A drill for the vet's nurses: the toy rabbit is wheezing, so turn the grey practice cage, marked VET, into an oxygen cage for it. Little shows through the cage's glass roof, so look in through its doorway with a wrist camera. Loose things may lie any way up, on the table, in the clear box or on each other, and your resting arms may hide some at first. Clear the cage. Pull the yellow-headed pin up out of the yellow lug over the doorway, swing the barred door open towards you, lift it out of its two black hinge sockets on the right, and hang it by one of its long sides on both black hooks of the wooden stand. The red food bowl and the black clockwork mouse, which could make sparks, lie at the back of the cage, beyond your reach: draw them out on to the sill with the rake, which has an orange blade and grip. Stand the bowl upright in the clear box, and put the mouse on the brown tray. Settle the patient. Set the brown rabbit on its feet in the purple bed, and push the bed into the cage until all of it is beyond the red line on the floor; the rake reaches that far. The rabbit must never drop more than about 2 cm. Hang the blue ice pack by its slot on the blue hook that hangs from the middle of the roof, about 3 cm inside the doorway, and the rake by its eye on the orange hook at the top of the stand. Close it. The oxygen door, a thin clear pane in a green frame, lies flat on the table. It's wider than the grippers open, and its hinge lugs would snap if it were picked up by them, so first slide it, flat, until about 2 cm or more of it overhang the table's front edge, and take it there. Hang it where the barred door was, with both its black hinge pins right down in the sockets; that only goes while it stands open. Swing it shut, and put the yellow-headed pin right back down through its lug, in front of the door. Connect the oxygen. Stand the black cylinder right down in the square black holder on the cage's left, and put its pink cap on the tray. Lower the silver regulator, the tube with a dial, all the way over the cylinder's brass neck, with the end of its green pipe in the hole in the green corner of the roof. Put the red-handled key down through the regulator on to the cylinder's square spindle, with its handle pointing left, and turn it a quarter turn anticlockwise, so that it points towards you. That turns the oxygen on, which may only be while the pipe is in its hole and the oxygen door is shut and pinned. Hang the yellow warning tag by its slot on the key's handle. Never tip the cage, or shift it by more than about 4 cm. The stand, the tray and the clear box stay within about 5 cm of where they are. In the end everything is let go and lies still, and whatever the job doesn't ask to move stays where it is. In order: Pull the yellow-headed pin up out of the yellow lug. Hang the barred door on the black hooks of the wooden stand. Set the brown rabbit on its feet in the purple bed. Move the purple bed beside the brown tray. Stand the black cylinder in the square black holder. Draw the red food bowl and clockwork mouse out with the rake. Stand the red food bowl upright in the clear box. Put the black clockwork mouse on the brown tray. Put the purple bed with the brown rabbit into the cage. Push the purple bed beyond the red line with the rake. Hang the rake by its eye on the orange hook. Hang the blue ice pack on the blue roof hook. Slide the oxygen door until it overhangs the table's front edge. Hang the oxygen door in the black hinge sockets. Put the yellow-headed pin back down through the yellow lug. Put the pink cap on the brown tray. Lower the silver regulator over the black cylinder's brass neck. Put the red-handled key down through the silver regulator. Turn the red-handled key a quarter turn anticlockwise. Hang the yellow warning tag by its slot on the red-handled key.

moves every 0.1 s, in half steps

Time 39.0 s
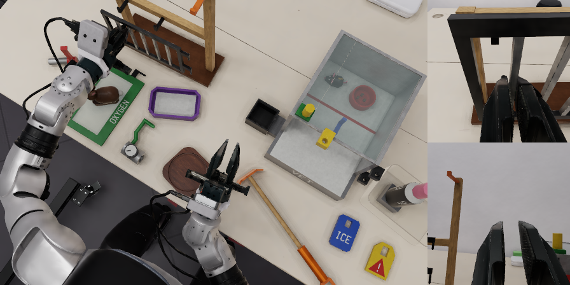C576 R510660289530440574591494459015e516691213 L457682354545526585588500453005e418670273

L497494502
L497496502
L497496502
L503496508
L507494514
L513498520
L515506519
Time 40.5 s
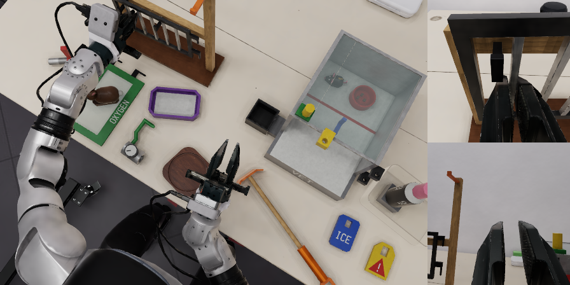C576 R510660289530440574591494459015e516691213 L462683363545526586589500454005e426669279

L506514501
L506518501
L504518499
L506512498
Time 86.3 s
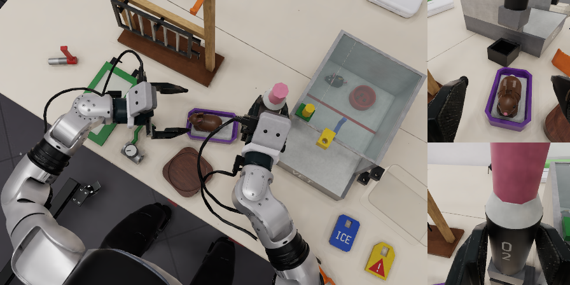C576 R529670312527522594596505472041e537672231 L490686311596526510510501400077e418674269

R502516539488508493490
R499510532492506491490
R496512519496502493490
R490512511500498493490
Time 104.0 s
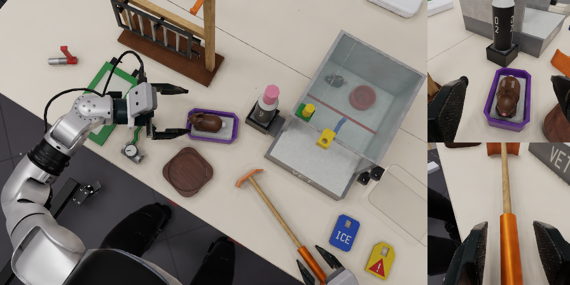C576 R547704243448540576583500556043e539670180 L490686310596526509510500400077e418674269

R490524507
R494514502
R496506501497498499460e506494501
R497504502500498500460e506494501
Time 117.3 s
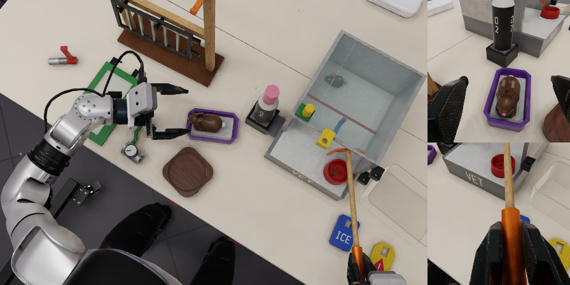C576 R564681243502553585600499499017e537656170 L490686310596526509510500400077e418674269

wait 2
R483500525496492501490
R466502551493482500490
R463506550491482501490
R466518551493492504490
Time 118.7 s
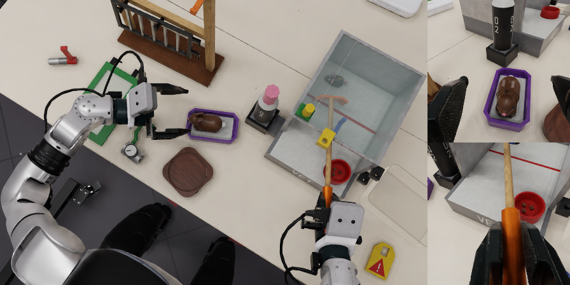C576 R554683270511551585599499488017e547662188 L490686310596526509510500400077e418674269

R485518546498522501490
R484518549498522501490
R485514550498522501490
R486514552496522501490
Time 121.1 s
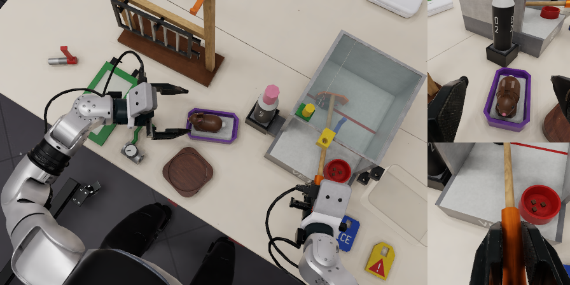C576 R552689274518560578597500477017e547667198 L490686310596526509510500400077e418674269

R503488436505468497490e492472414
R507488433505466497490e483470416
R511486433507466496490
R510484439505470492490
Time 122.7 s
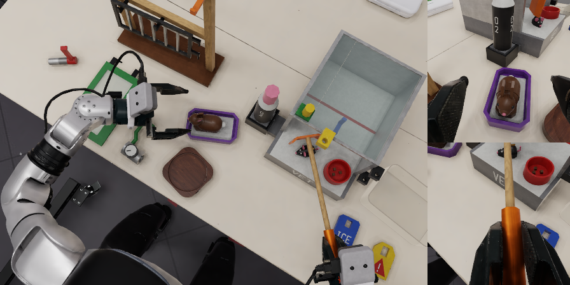C576 R553683251489558580599499514017e541655174 L490686310596526509510500400077e418674269

R501482502
R500496500
hold
hold
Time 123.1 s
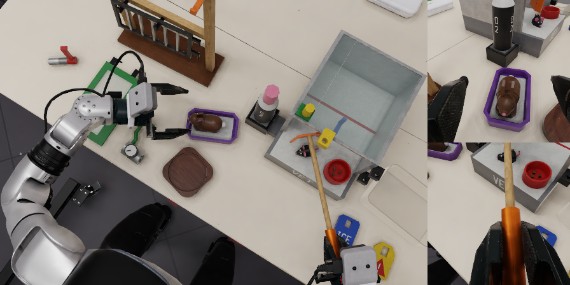C576 R553681251489558581599499514017e541654174 L490686310596526509510500400077e418674269

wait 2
R498508497501486502490
R494516494501472502490
R496524491502462499490
R495528489501458497490
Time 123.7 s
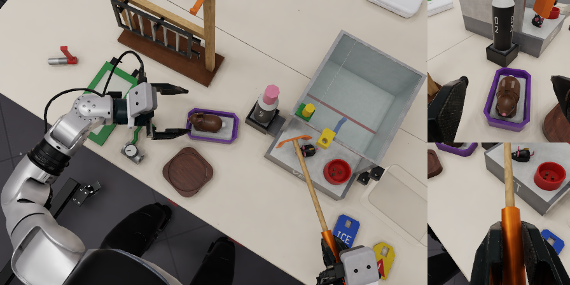C576 R552683250475556579596500529017e542655175 L490686310596526509510500400077e418674269

R492530488501456497490
R492532488499456498490
R492534484499456498490
R491534482497456499490
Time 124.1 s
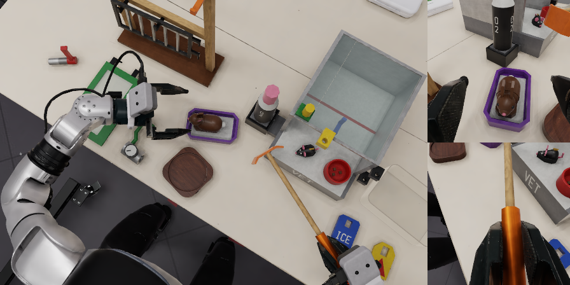C576 R551686249456555571585499553017e544657179 L490686310596526509510500400077e418674269

R486554475498470501490
R481568472499484503490
R484558475499492503490
R487546484502498499490
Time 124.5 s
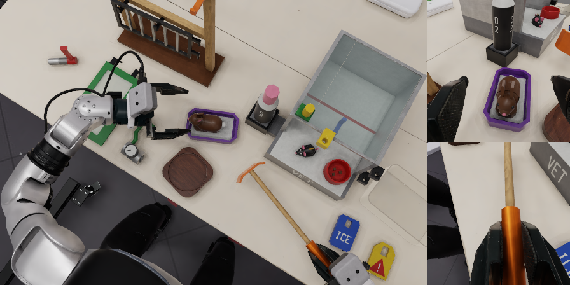C576 R548696245448553567579500561017e543662180 L490686310596526509510500400077e418674269

R492542488502504499490
R491540489500508500490
R496532493499508498490
R494528494
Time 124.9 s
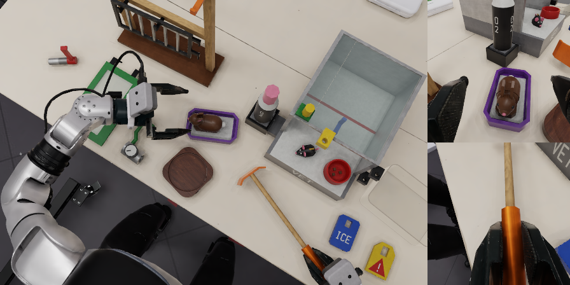C576 R547702243452553569582500557017e541665178 L490686310596526509510500400077e418674269

R493518497
R493516497
R496518498
R496522498
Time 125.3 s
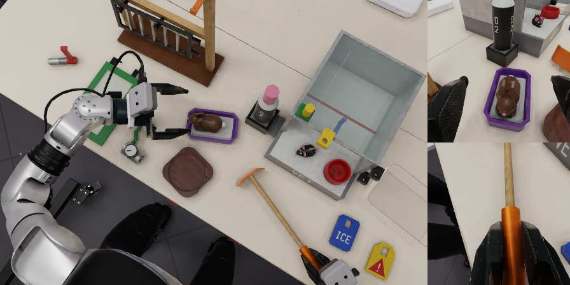C576 R547704243452553570582500557017e540666178 L490686310596526509510500400077e418674269

R497520499500500500490
R497518499
R497512499
R497508499
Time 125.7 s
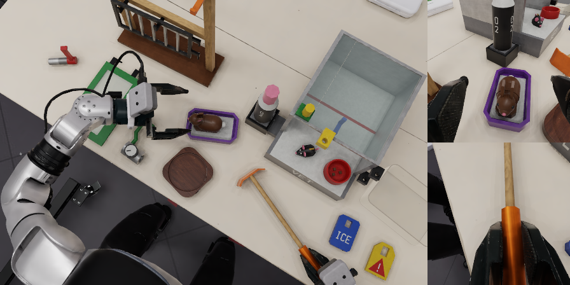C576 R547707243452553570583500556017e539668179 L490686310596526509510500400077e418674269

R496504501500498500524
R496504501500498500524
R496504501500498500519
R494504499
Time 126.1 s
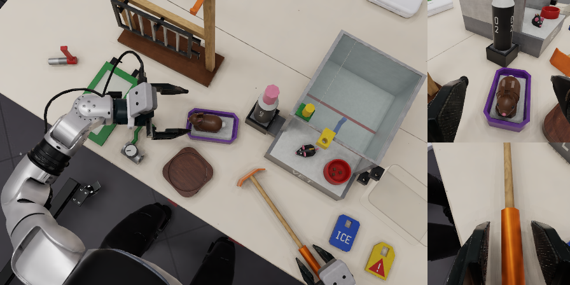C576 R547707243453553571583499556039e539668179 L490686310596526509510500400077e418674269

R496504498
R496504498
R496504498
R494504499
R494504499
R496504498
R496502498
R496502498
R497504499
R497502499
R497504499
R497502499
R497502499
R497502499
R496502498
R496502498
R497502499
R496502501
R497502499
R497502499
R497502499
R497502499
R497502499
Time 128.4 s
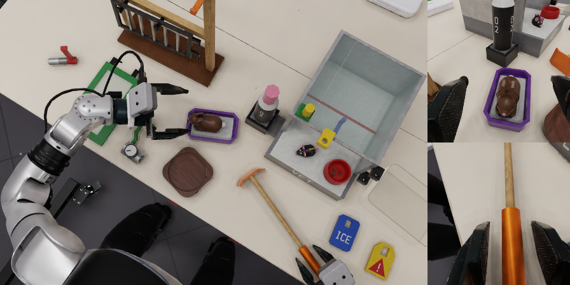C576 R547707243452553570582499557039e539668179 L490686310596526509510500400077e418674269

hold
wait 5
R512486482
R525472465
R535460470503512501528
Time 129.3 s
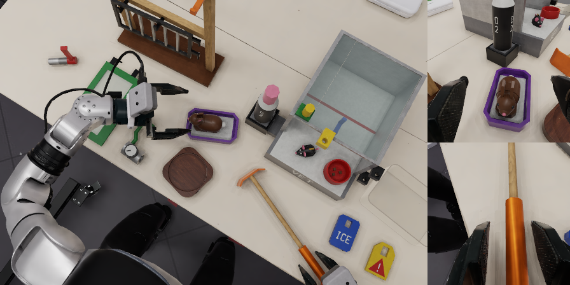C576 R549705239452554569582500557045e539666177 L490686310596526509510500400077e418674269

R535456487507524500528
R525464517510536501516
R517472541510542501500
R511478553511546502500
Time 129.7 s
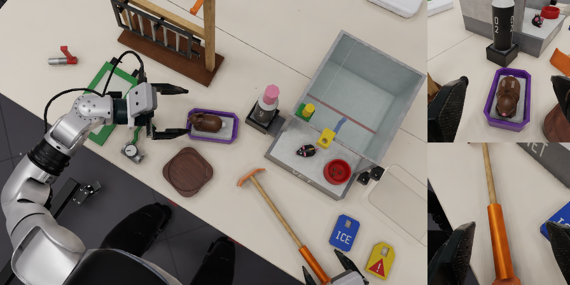C576 R552701240465552578590498543067e538663173 L490686310596526509510500400077e418674269

R510484551511546502500
R508486549511548502500
R510486548508548502500
R506488546508546502500
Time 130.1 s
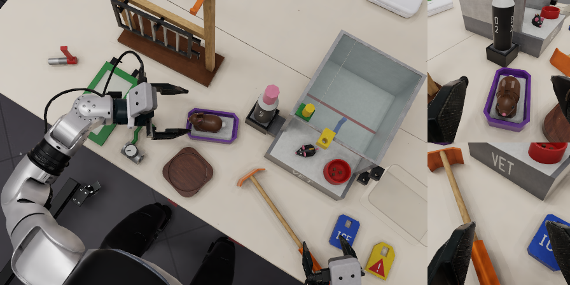C576 R554698251491546588599495512067e535665172 L490686310596526509510500400077e418674269

R505490544507546503500
R503492546507546503500
R502494544507546503500
R503498541505544504500
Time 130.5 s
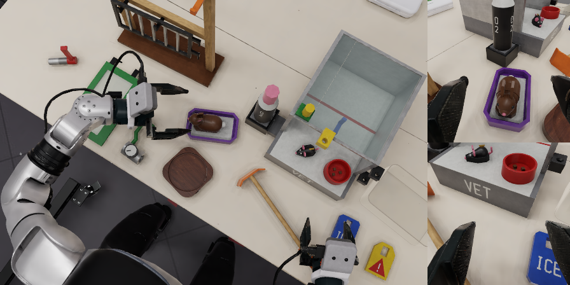C576 R556695259517541590599495484067e534671176 L490686310596526509510500400077e418674269

R502500539505544504500
R500500540504544502500
R497502540504544502500
R497502535502540503500
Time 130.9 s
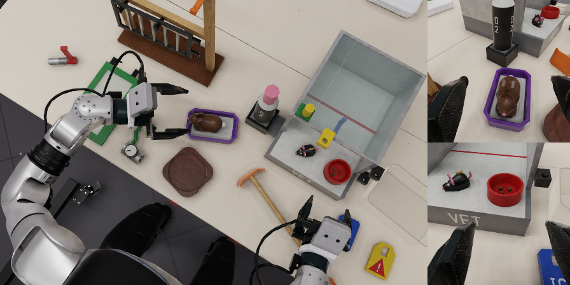C576 R558694268541536584590497457067e532680185 L490686310596526509510500400077e418674269

R495504529502534503500
R496504524501528502500
R495504515500516500500
R499504513499514498500
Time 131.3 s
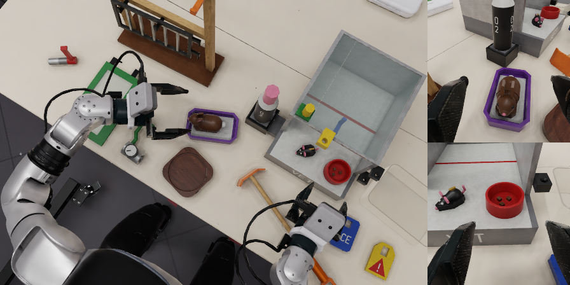C576 R558693272553535577582500443067e530686193 L490686310596526509510500400077e418674269

R499502513499512498500
R495500518500514500500
R497500517500514500500
R497500517502514499500
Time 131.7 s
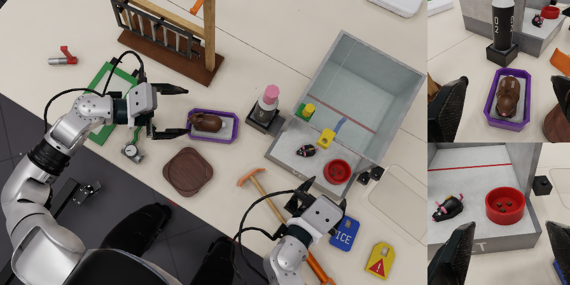C576 R559693274560534572577500436067e528688198 L490686310596526509510500400077e418674269

R497500514502512499500
R497500509500506500500
R494498506
R493498504
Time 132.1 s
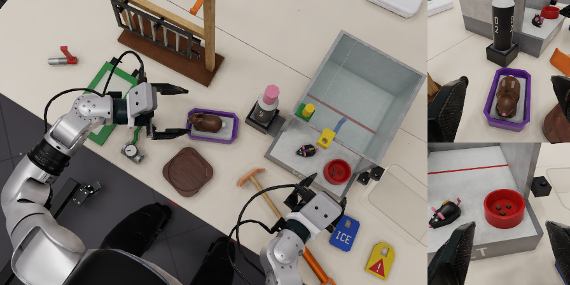C576 R559693275563534569574500432067e527688201 L490686310596526509510500400077e418674269

R493500504
R492498505
R492498505
R492498505
R492498505
R492498505
R492498505
R493498504
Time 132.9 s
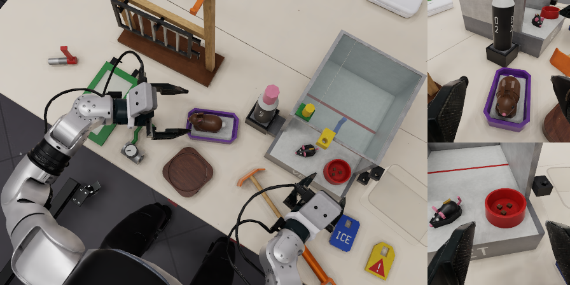C576 R559693275563535569574500433067e527688201 L490686310596526509510500400077e418674269

R495498503
R497498502
hold
hold
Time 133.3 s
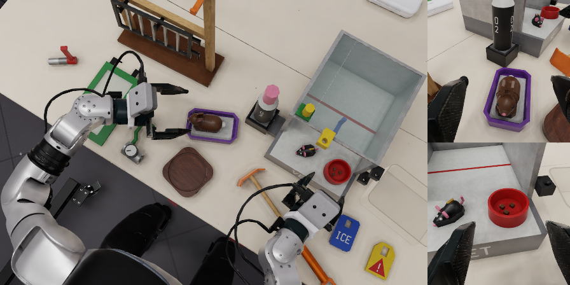C576 R558693276563534570574500433067e527688202 L490686310596526509510500400077e418674269

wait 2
R513504513
R525510527
R532518534
R531520532
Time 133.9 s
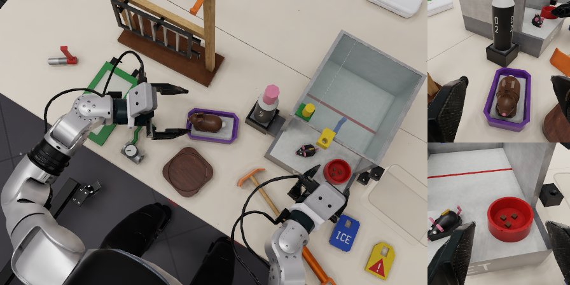C576 R562694280563534570574500433067e528688205 L490686310596526509510500400077e418674269

R526518526
R523514521500500500500
R515510512
R508504505
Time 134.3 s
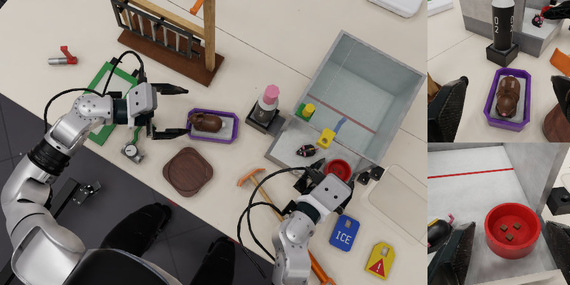C576 R565697283563535570574500433067e529687207 L490686310596526509510500400077e418674269

R504500502502500499460
R503498501502500499460
R503498501502500499460
R503498501500500500460
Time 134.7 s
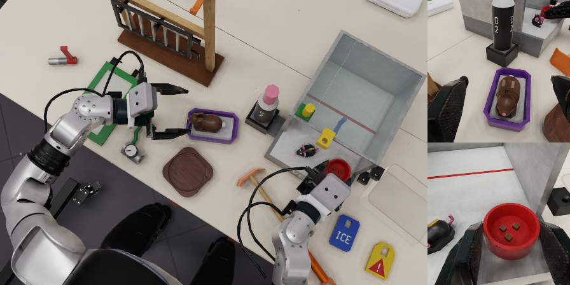C576 R565697283563534570575500433050e529687207 L490686310596526509510500400077e418674269

R503498501500500500460
R503500501500502500460
R503482501
R502464499
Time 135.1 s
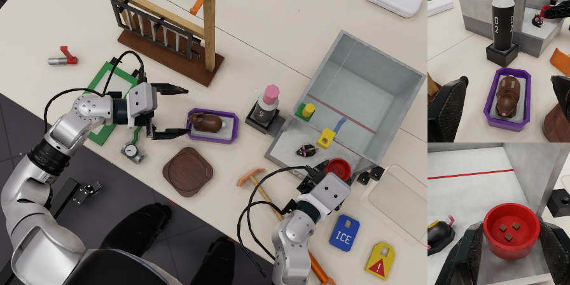C576 R565696284563534570574499433050e530687208 L490686310596526509510500400077e418674269

R502450499
R503446498
R503466498
R503484498
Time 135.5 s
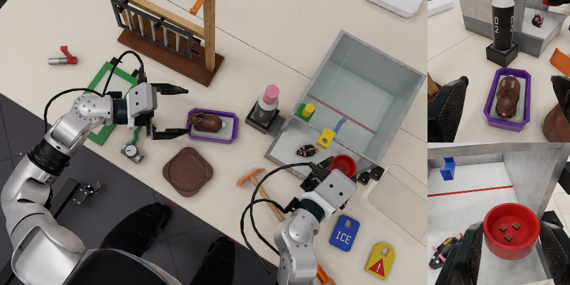C576 R565688284563534570574500433050e531686211 L490686310596526509510500400077e418674269

R503496498
R503496501
R503496501
R503496501
R503496501
R503496501
R503496501
R503496501
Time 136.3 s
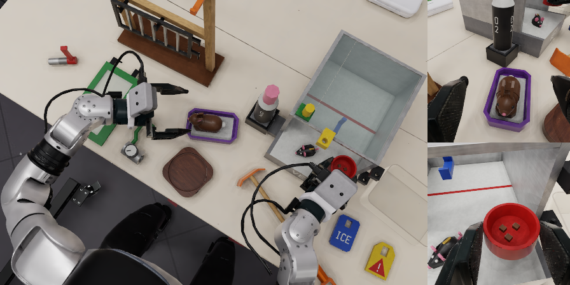C576 R565688284563534570574500433050e532686211 L490686310596526509510500400077e418674269

R503496501
hold
hold
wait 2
R499494469497502502490
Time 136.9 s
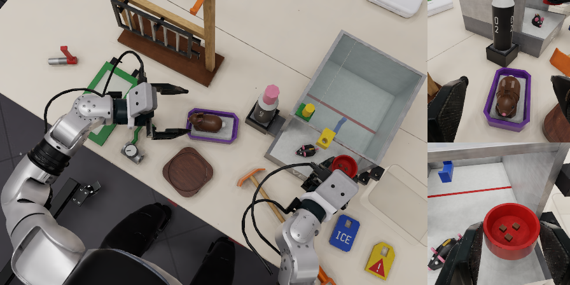C576 R565688283563534570574500433050e532685210 L490686310596526509510500400077e418674269

R499490441494504506490
R497486426491504508490
R521490436487504513490
R547496448484506515490
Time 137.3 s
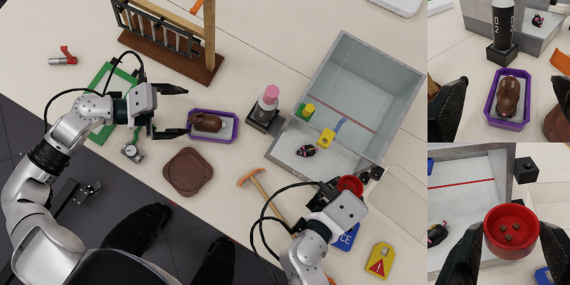C576 R567685272563541566572501430050e533685206 L490686310596526509510500400077e418674269

R559504455482508516490
R564510458482510519490
R570510461481510522490
R571510463481510522490
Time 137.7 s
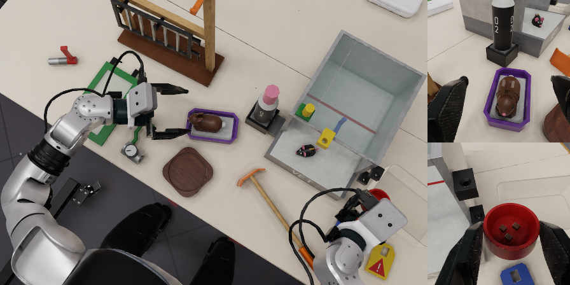C576 R579684266563553557567500426050e540679207 L490686310596526509510500400077e418674269

R572522472481508522490
R573530481483508521490e543444493
R573530483483510518490e538442496
R560538497487508513490
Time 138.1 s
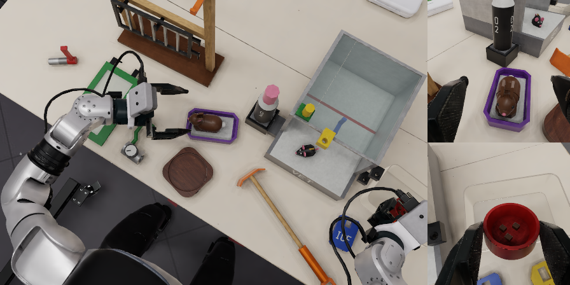C576 R592687263559564550564501423050e547670208 L490686310596526509510500400077e418674269

R546544513490504511490
R544544516492504505490
R546540515491506504490
R533530507493506500490
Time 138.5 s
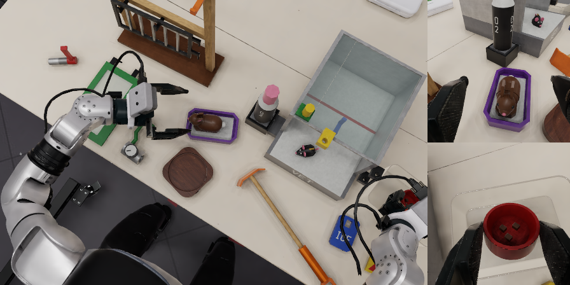C576 R598694267556568547563502422050e549666212 L490686310596526509510500400077e418674269

R523532499493504500490
R513534498
R511532502
R509524503
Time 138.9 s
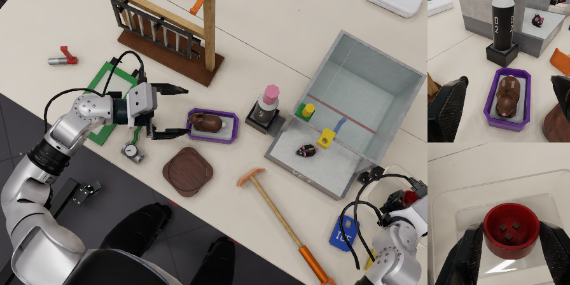C576 R600699267556570545562500422050e549665214 L490686310596526509510500400077e418674269

R508518502
R507516500
R506514498
R503516498
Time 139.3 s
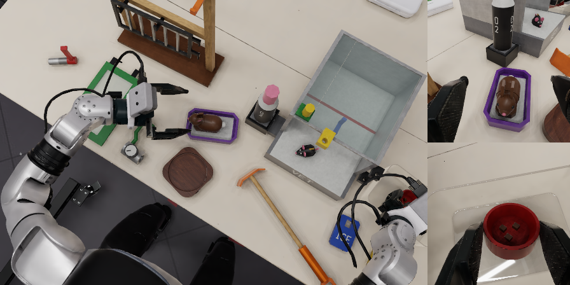C576 R601702268556569545562501422050e549666214 L490686310596526509510500400077e418674269

R505518497
R502514496
R504508495
R502502496
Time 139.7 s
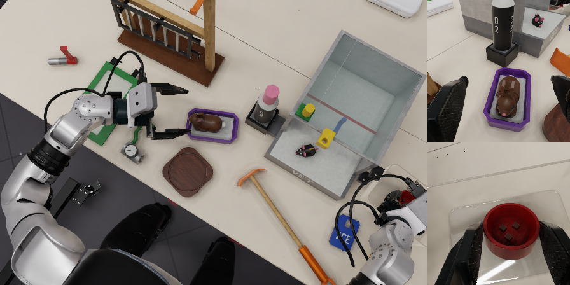C576 R601704268556569545562500422050e548667214 L490686310596526509510500400077e418674269

R503502498499500498514
R502502496499500498510
R502502496497502499508
R502502496
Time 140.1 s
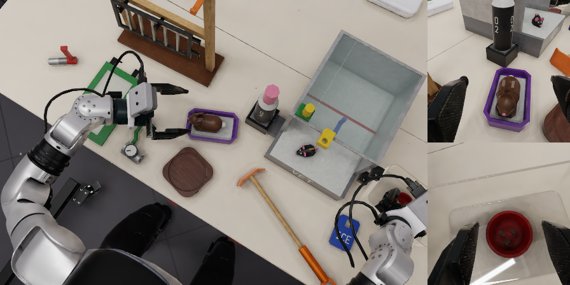C576 R601704268556569545562501422059e548667214 L490686310596526509510500400077e418674269

hold
R502502496
R501502497
hold
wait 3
